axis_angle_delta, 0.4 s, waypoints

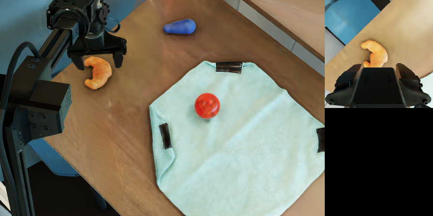R 296 190 56, -1 -2 -100, 74 -68 1, 52. Camera 41 -200 851, 30 28 -91, 69 -73 0

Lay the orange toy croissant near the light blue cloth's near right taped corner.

position: 0.0 0.8 -3.9; rotation: 0.80 -0.59 0.14 0.7
